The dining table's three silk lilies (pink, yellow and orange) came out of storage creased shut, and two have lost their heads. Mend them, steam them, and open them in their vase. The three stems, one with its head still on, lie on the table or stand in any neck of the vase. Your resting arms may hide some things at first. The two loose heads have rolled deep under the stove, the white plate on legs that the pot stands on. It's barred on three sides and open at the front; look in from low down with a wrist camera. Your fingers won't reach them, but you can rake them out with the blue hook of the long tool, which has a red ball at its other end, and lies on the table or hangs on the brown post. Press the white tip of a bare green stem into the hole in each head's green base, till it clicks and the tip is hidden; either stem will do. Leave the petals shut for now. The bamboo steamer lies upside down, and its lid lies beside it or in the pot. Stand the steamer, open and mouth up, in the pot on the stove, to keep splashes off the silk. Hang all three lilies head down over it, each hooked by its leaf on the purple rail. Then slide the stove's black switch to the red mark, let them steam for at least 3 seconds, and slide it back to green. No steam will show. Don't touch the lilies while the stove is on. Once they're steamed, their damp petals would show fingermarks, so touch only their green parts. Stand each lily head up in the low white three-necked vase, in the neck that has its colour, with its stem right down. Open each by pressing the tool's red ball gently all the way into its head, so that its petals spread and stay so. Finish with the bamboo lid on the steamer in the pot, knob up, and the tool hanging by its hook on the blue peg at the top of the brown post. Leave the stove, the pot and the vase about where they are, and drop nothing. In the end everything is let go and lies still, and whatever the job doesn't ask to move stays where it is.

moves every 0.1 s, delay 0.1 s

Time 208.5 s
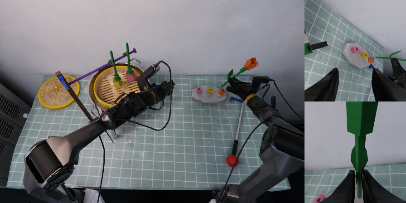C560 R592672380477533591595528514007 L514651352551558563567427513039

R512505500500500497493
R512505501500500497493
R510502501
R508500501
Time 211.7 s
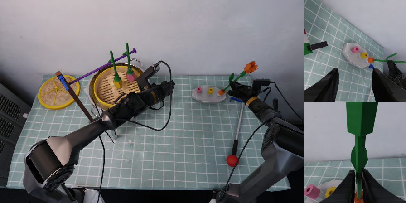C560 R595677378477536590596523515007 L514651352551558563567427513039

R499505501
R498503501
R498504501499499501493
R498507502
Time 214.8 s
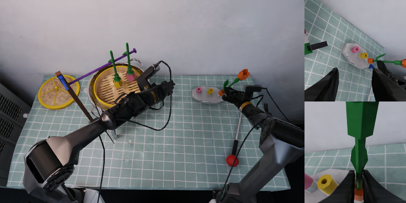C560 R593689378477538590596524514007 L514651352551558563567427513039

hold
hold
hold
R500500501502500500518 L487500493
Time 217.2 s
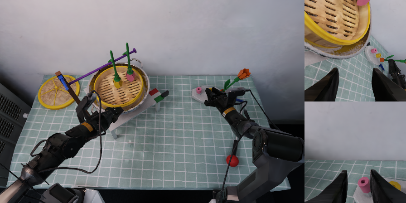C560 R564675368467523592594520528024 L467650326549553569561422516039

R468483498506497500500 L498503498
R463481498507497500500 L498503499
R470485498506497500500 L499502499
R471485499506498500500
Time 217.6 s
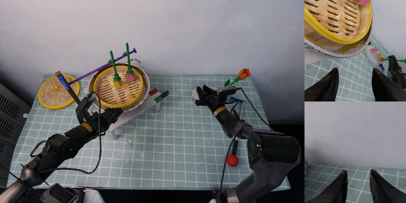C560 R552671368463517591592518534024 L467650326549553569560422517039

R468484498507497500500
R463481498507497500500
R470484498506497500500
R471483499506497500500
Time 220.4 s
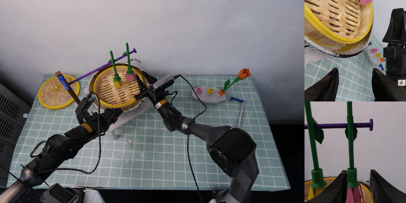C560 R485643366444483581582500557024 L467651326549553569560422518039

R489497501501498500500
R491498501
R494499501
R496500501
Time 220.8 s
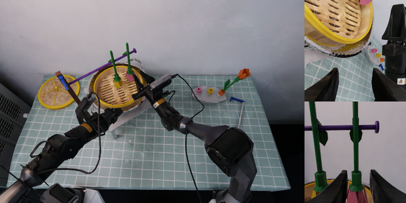C560 R483643366443482580582499558024 L467650326549553569560422518039

R497500501
R497500501
R497499501
R497500501
R497501501
R498501500
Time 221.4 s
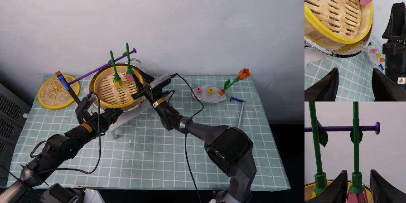C560 R483642366443481580582499558024 L467650326549553569560422518039

hold
hold
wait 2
R495498506499500499500
R490496513
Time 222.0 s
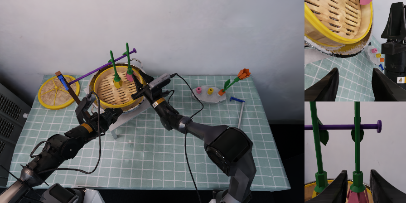C560 R482643366443482580581499558024 L467650326549553569560422518039

R487495517
R488497516
R490499513
R494500509
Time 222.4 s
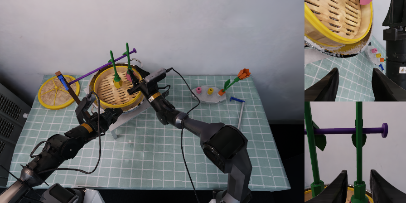C560 R478641371442483580581499559024 L467650326549553569560422518039

R496500507499501499500
R497499507
R496498508
R496499509
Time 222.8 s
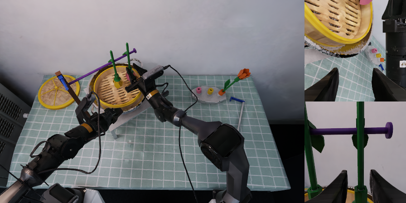C560 R476641374442484580581499559024 L467650326549553569560422518039

R496499509
R497500508499501499500
R499500505
R501501503
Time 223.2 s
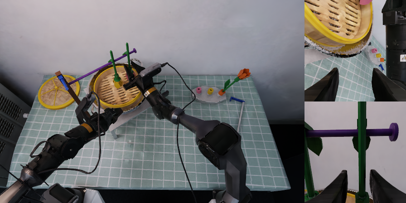C560 R474640376442485580581500559024 L467650326549553569560422518039

R502501502
R503500502
R503500502
R502500502
hold
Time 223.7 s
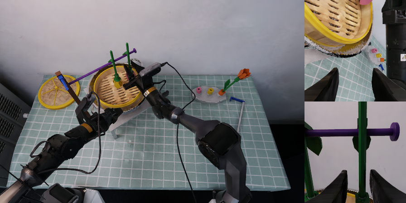C560 R474640376442485580581499559024 L467650326549553569560422518039

hold
hold
hold
hold
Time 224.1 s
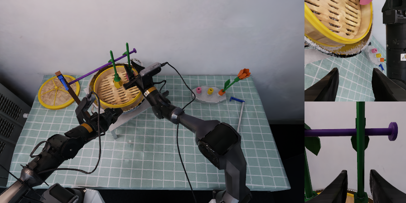C560 R474640376442485580581499558024 L467650326549553569560422518039

R500500500500500500475
R500500500500500500475
R500500500500500500489
R500500500500500500493
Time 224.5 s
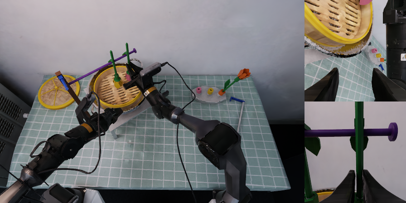C560 R474640376442485580581499558007 L467650326549553569560422518039

R500500500500500500493
R500500500500500500493
R502490497
R504480494
R505470492
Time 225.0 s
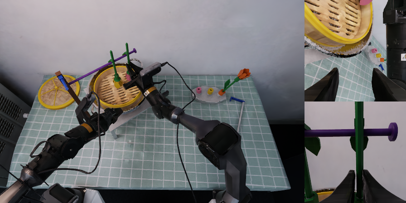C560 R474640376442486580581499558007 L467650326549553569560422518039

R507459492
R513464483
R519473474
R528486470499501502493
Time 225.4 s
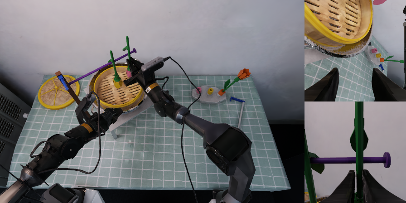C560 R477630373442486581581499558007 L467650326549553569560422518039

R532496470497502502493
R524497479498502502493
R527500496495505504493
R532503509492509506493
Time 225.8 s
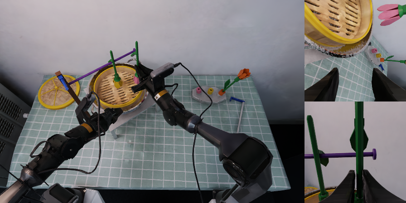C560 R485630365444490582582502557007 L467650326549553569560422518039

R529505512491509505493
R534510516488510506493
R537513518486511506493
R530510514489509505493
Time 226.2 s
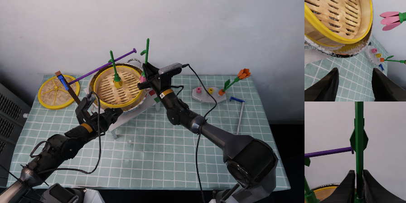C560 R493632369452496588587513548007 L467650326549553569560422518039

R533512514487509506493
R535514514486510508493
R528510510489508506493
R530511509488508508493
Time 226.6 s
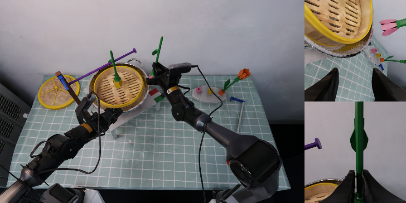C560 R504638374463508593590527534007 L467650326549553569560422518039

R532512508486509509493
R536515508484510512493
R537516507483510513493
R534515504483509515493
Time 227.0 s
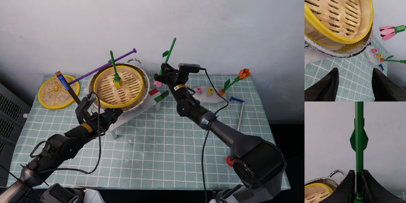C560 R512643376470519594589540521007 L467650326549553569560422518039

R531514502483508516493
R527512500484507518493
R524510499485507519493
R522508497486507519493
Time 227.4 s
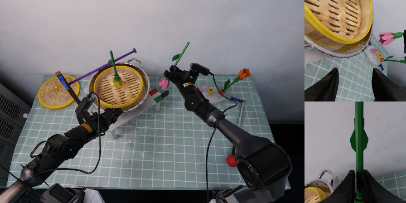C560 R521648377474531591582557504007 L467650326549553569560422518039

R521507496486506519493
R520506495486506520493
R520506495486507520493
R519506494486507520493
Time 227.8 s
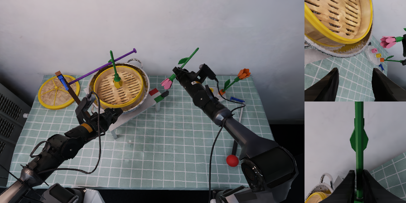C560 R527651376473540588568572488007 L467650326549553569560422518039

R518506493485507520493
R517506491485508520493
R516507491484508520493
R514506491485507519493
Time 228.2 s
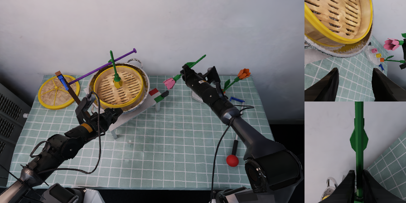C560 R533653374469546583548583472007 L467650326549553569560422518039

R513505491486506518493
R511501493487506519493
R509499495487507521493
R507499497488507522493
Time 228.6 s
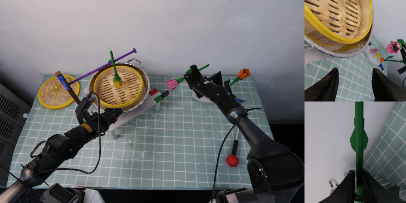C560 R536656372465553577529584455007 L467650326549553569560422518039

R506500497488506522493
R505501499488505522493
R505502500487505522493
R504504502487505522493
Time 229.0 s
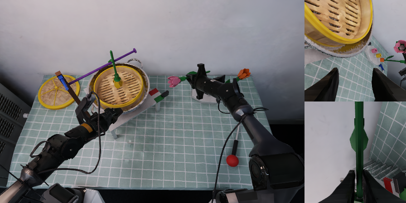C560 R538656371456554572503581441007 L467650326549553569560422518039

R504505503487505522493
R503505504487505522493
R504504505487505522493
R504503506488504522493
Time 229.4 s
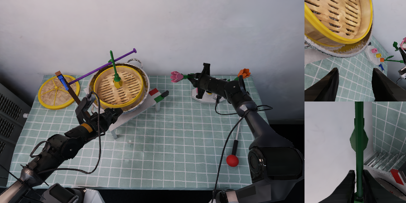C560 R539658372450552569484572433007 L467650326549553569560422518039

R504503506489504521493
R503502505491503517493
R503502505493502514493
R504501505493502513493
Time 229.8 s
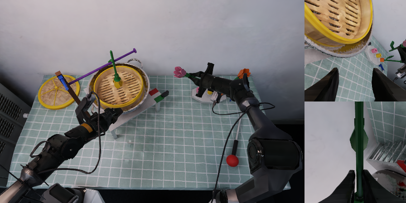C560 R541660374442549566467560427007 L467650326549553569560422518039

R504502506493502513493
R504502505494502513493
R503501503496502509493
R502499501498501505493
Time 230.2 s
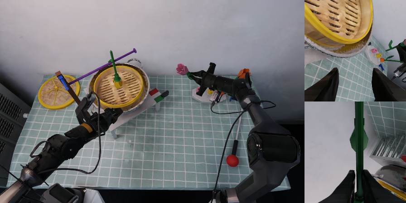C560 R542661376438546564459551424007 L467650326549553569560422518039

R501497500499501503493
R500498499
R500498499
R500498499
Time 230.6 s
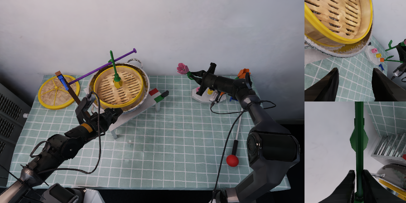C560 R542661377438545564458550424007 L467650326549553569560422518039

hold
hold
hold
hold
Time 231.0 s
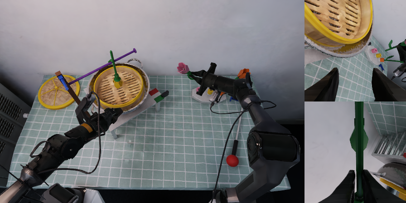C560 R542661377437544564457549424007 L467650326549553569560422518039

R504502504496501507493
R508505508493502515493
R511507512491503519493
R510507512492503518493
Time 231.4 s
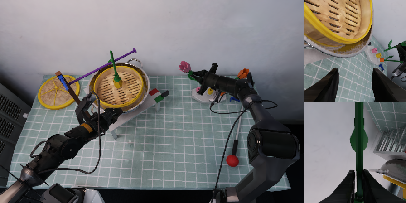C560 R544662378434540563449538423007 L467650326549553569560422518039

R508504510493502515493
R506502508495501512493
R506501507496501510493
R506502507497501509493
